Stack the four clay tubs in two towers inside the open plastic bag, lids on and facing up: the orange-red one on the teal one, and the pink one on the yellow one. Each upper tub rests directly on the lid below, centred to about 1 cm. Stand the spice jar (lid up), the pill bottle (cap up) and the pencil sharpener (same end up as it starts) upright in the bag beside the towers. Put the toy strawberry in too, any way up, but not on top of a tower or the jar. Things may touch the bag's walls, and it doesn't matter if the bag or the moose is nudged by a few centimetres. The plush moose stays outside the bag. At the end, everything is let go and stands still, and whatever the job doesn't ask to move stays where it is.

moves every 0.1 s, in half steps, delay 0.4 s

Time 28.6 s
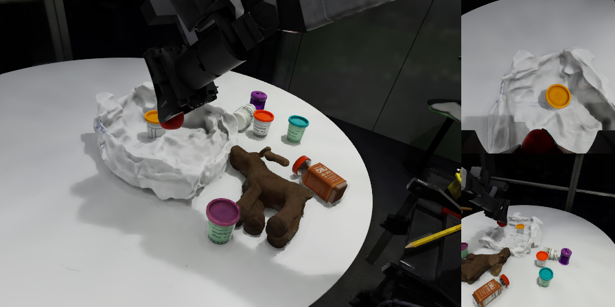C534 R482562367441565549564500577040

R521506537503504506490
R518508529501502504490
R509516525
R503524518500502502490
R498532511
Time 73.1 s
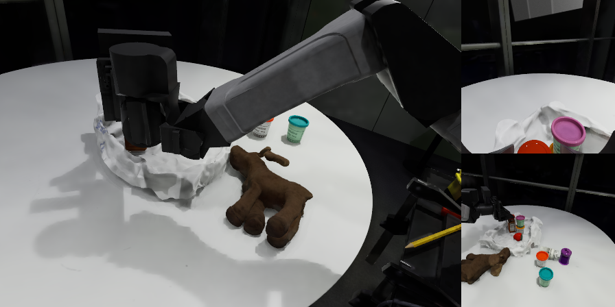C534 R465558376466504594594499534057

R583516562469502485500
R581516552469500485500
R556504526474498491500
R553492523475496495500
R558488528475498495500
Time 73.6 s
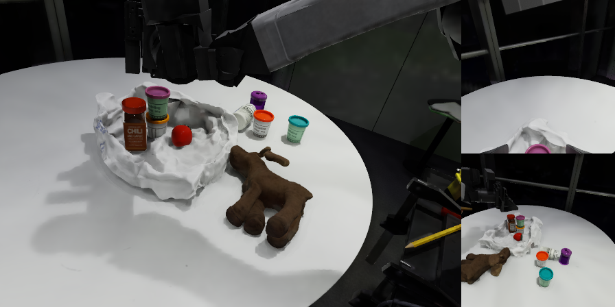C534 R477543384471513595596505529071

R569488534470498493500
R558486528477498494500
R561482533475500497500
R561478533475498497500
R564474537473498499500
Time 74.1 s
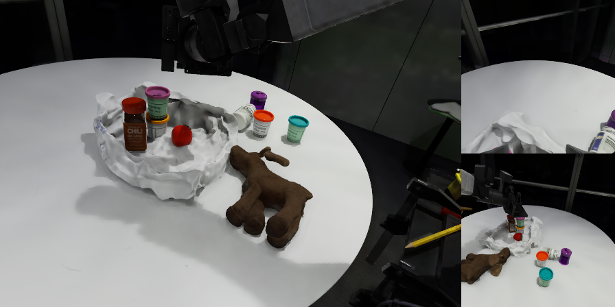C534 R489547393474529592597503526071

R569470540471498499500
R571468544471500499500
R571466544471500499500
R547464522478496500500
R541482515477496498500
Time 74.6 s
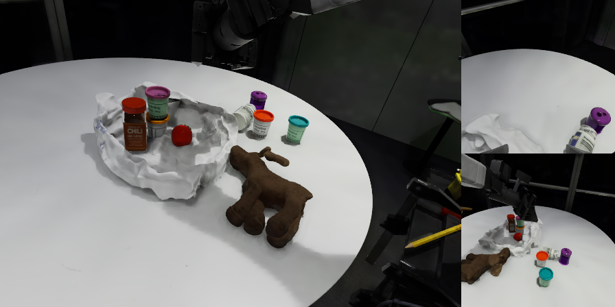C534 R501547403479542588598504521071

R542500517475496495500
R544512520470496493500
R555510532468498494500
R567516542468502490500
R568526536467500488500
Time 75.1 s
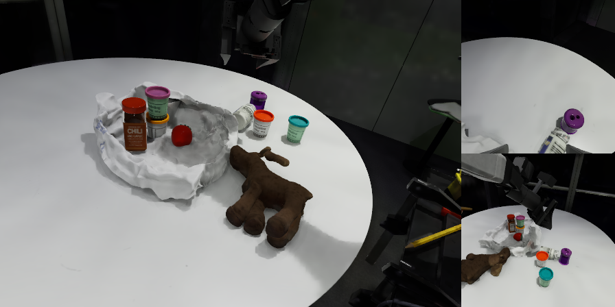C534 R514549414485556582599503516071

R556528518469498487500
R537538503471494487500
R520542500475492488500
R510544498480492492500
R509542496484492491500
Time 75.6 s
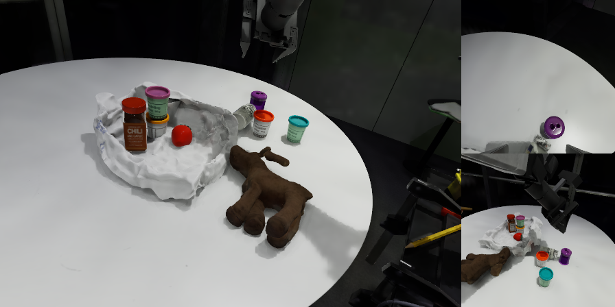C534 R526547424489566575599505511071

R507534497486494492500
R509524504489496494500
R509520506491496496500
R510520508491496496500
R509520504491496494500
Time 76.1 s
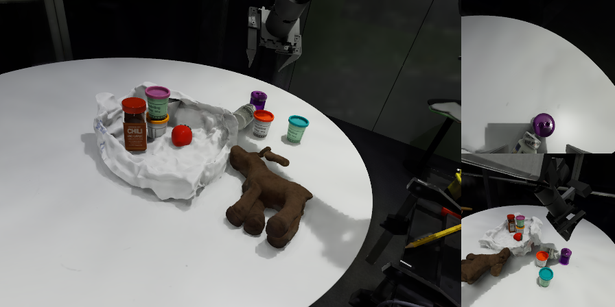C534 R529553426491573568599502511071

R507520503491496496500
R506516497491494496500
R505510495491494496500
R505510495493494495500
R503508495493496495500
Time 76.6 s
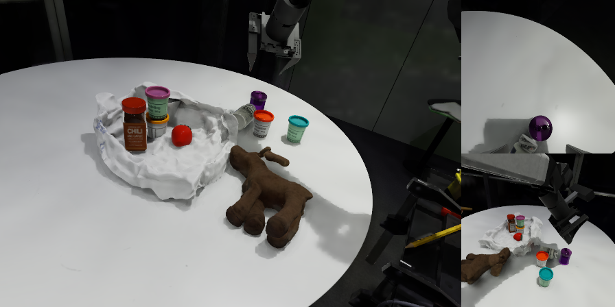C534 R530556428492574567600502510071

R503508495493496497500
R503508495495496497500
R505506495
R504504497
R502504498
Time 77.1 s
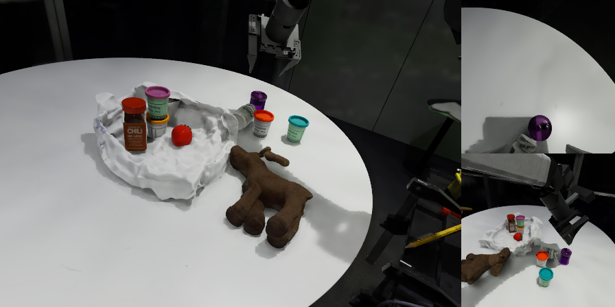C534 R531556428492575565599501511071

hold
hold
hold
R492510514503500504500
R485520527507500507500
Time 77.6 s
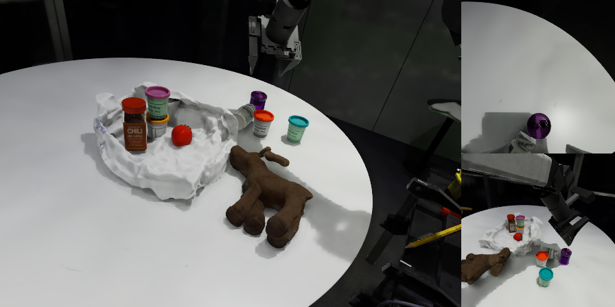C534 R531557428492577564599500512071

R485546537507500507500
R482560544508500509500
R485550537507500507500
R488548533507500505500
R485540529507500507500
R483534530509500506500
R487534527507500507500
R488532525507500505500
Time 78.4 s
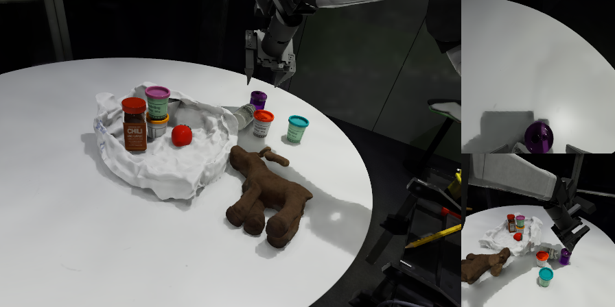C534 R531566432492577563599500512071

R490526520507500505500
R491520518507500505500
R494514511505500503500
R499512504500500502500
R502514500498500500500
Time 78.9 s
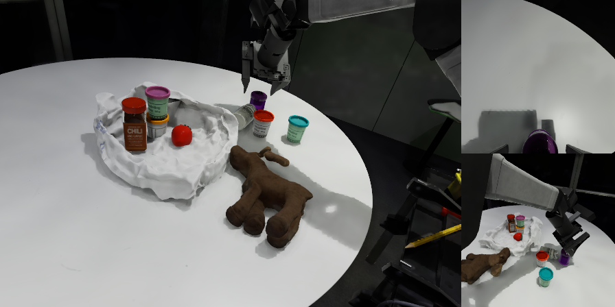C534 R530573435492576564599501512071

R506516497498500498500
R503514495
R503514495
R503514495
R503514495
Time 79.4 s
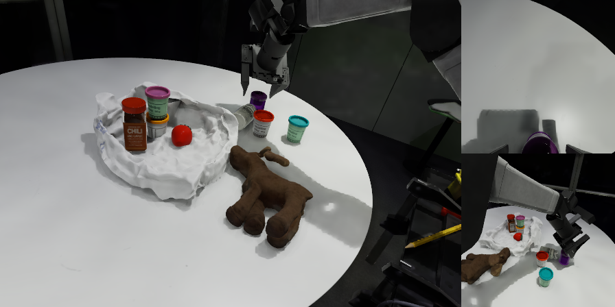C534 R530575436492576564599501512071

R503514495
R502510498
R498504500
hold
hold
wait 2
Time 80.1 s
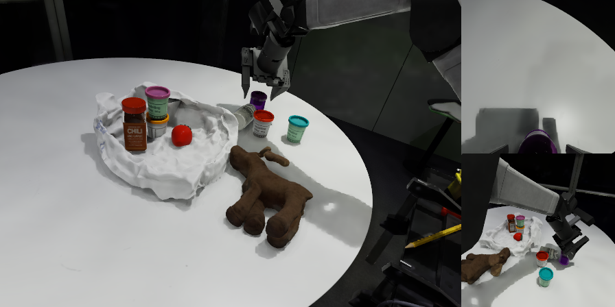C534 R531577435492577563599500512071

hold
hold
R498498502
R498498502
R499498504
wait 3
R500498500500500500460
R500498500500500500460
R500498500500500500460
R500498500500500500460
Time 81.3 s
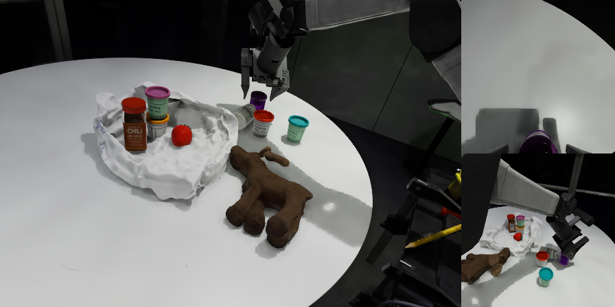C534 R530577435492577563599500512071

R500498500500500500460
R500498500500500500460
R497450505505500503490
R494402509510500508490
R495364507510490508490
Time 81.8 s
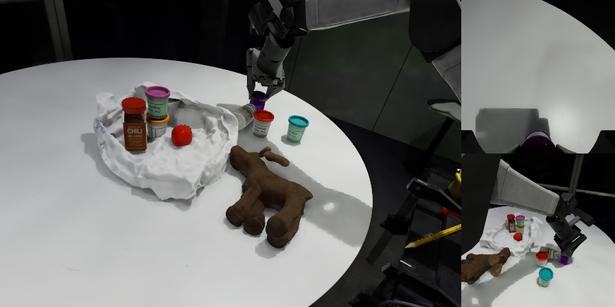C534 R530577435492577563599500512042

R498330502511480506490
R500348498509482506490
R493344471507474505490
R481350444502466502490
R469374422500462500490
R455390411503460504490
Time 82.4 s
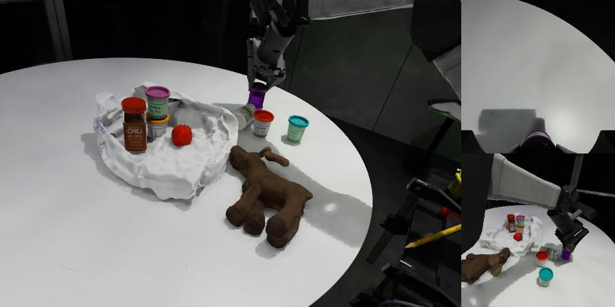C534 R529571436490576564599500515042

R446408404503462506490
R444426398501462504490
R446436406501464504490
R453440409503466504490
R468440429503474506490
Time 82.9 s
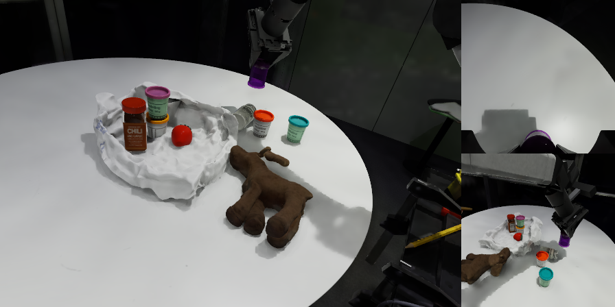C534 R525553430479575563595500533042

R466436427503474507490
R460432426506474509490
R452432417506470509490
R458434428506474511490
R456438427506474511490
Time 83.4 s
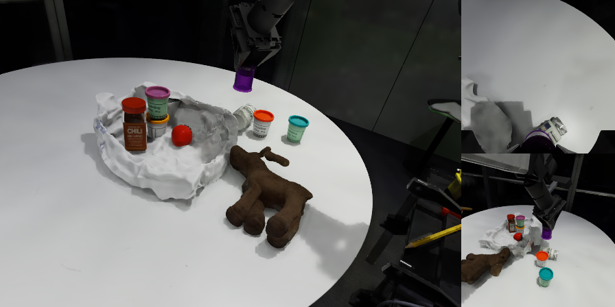C534 R515551414468577556586499551042

R456442427506474511490
R451444422506470511490
R457444435507474513490
R455452433504474511490
R455458433504474511490
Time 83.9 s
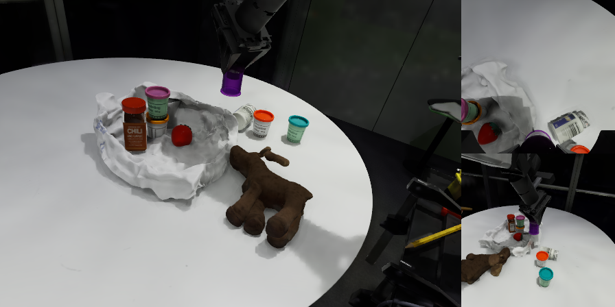C534 R507549401461577550578499563042

R450466428504472511490
R458468439504476511490
R460482438501476508490
R461494442501478506490
R456510441501476504490
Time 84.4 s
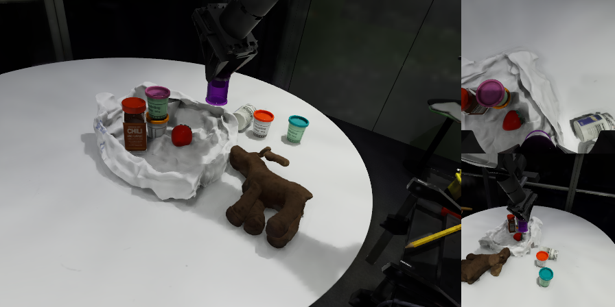C534 R499551389454578543567499574042

R464512450499480504490
R461520442498476502490
R458524439498476502490
R455524435498474502490
R457522435498474502490
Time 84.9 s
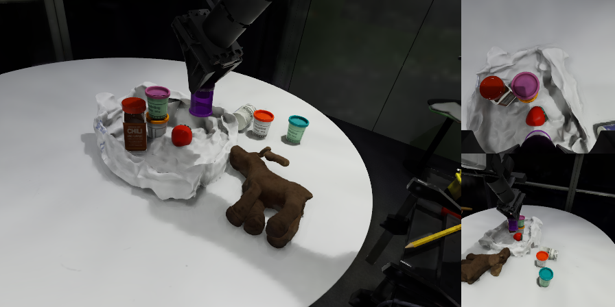C534 R492553378448578536557499582042

R468512451499480504490
R475514474499486504490
R480516490501490504490
R481522495501490504490
R481522495498490502490
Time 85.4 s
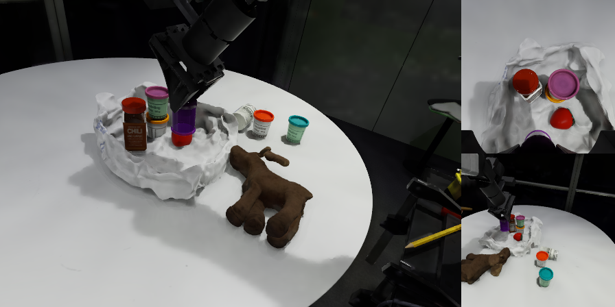C534 R485558368445578529545499589042

R482516493498492502490
R482512493499492504490
R481504495499492506490
R479498496501492508490
R481498495501494506490
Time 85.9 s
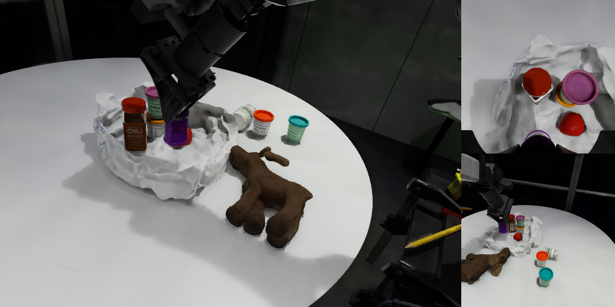C534 R483563366444578526541499591042

R485498497499494506490
R487496494499496504490
R487490494499496506490
R489488496499496506490
R489488496499496506490
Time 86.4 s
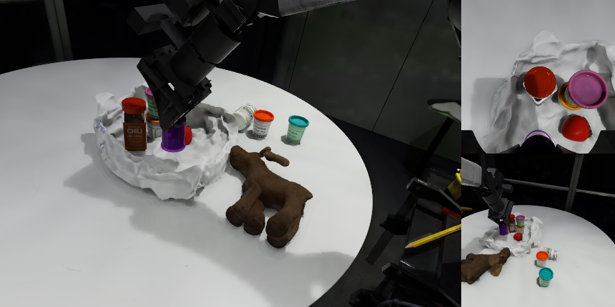C534 R482566366443579525539499592042

R489488496
R491490496
R493490497
R496490499
R496492499
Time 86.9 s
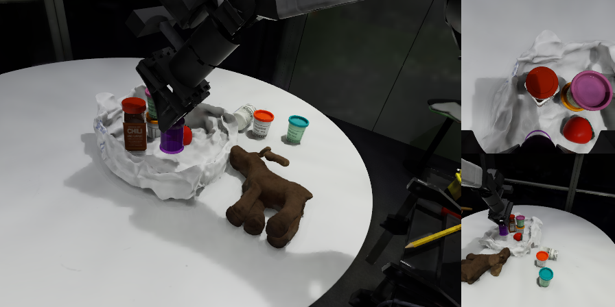C534 R481566366442578524538500593042

R498492500
R498492500
R498492500
R498492500
R498492500
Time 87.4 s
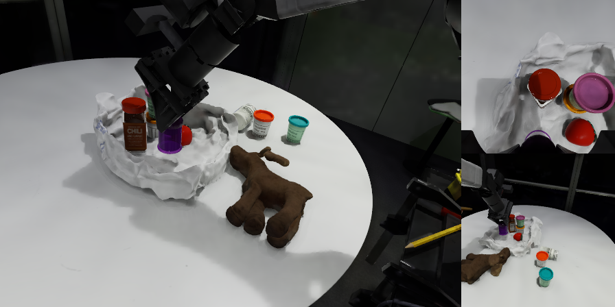C534 R480566366441578522537501593042

R498492500
R498492500
R498492500
R498492500
R498494500
R498494500
R500496500
R500496500
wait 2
R488512502502502500490
R477524506
R477528506
R482550503
R496570501498502490490
R498572500498502490490
R496564503499502492490
R496548503501502494490
R494542503
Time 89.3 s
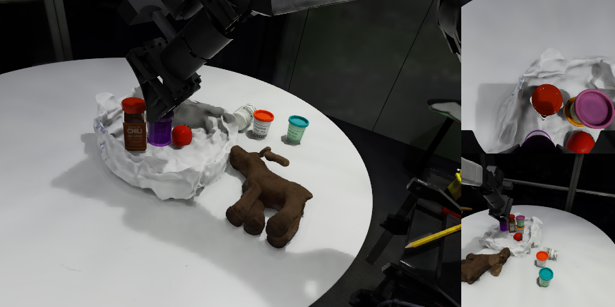C534 R476564366438575523536501593042

R492542501499502496490
R492546501
R494552501
R498550500
R500544500
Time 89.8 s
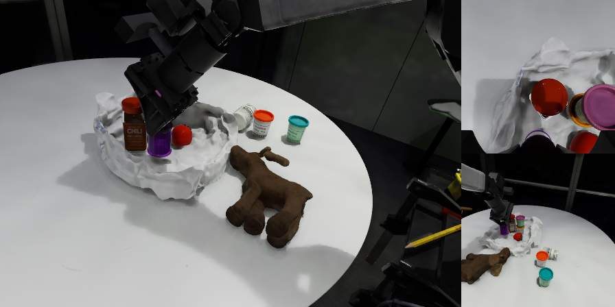C534 R475570366440576523536501593042

R500536500
R500532500
R500532500
R502534500
R504532499
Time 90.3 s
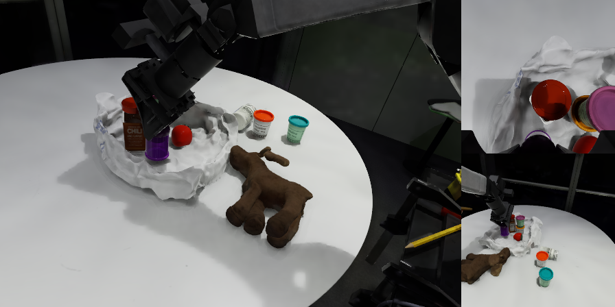C534 R474572366440576523536501593042

R504524501
R504512501
R502504502
hold
hold
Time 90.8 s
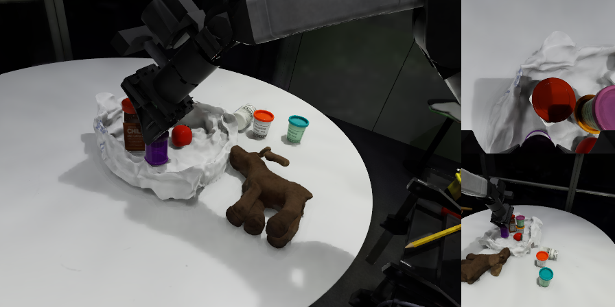C534 R474575366440577522536501593042

hold
hold
R502500500498500500516
R502500500498500500516
R502500500498500500516
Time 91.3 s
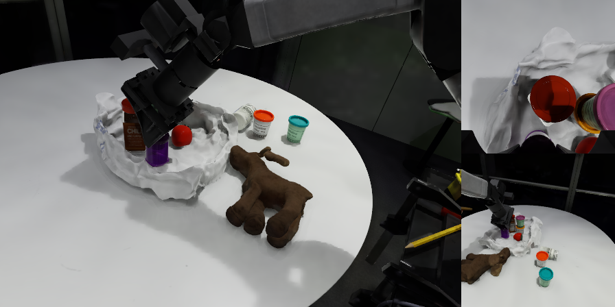C534 R474576367441577523536500593042

hold
R504502497
R504502499
R504502499
R504502499
R512466498500500502500
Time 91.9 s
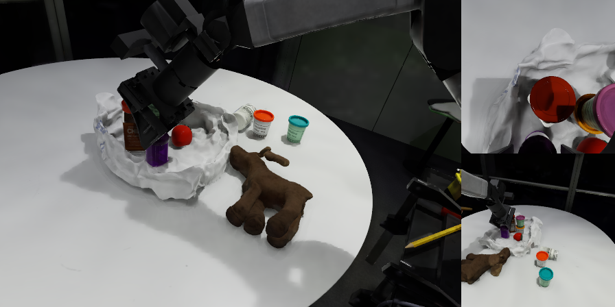C534 R474576367441577523537500593058

R517430495503500506500
R535402493503500507500
R544370496504502511500
R559372509507504515515
R571394521505506515515
R572430527504508511508
R572458539504508509500
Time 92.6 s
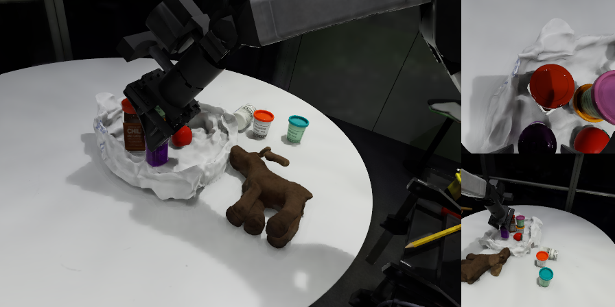C534 R478574365442578523537500593058

R570468540504506511500
R570468536505504513500
R568458536507504515500
R563450541510502519500
R563450541512502518500
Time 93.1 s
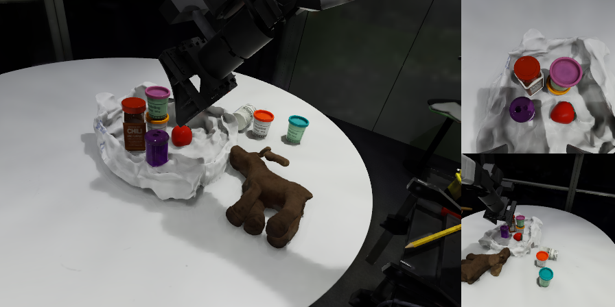C534 R492562368440575527542501591073

R565454543513502516500
R567458542513502514500
R567462540513500514500
R569464540511500514500
R570464540512500512500
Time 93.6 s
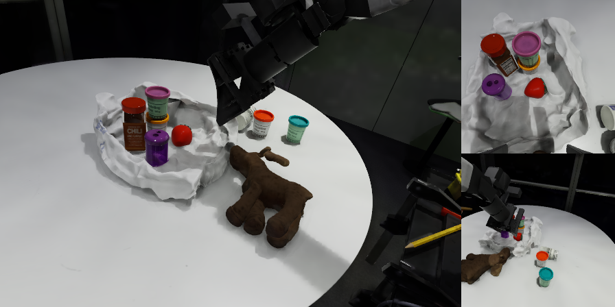C534 R510562374440574531548502587073

R570464540512500512500
R570464538512500512500
R570466538512500512500
R572468537512500510500
R572470535512498510500
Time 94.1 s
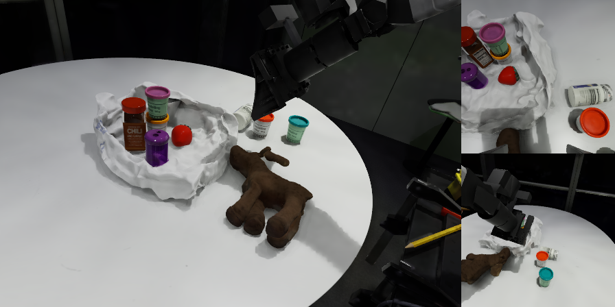C534 R527561382440570537554502584073

R572472535512498508500
R571472533514498508500
R571474533514498508500
R571476532511496506500
R565476531511496506500
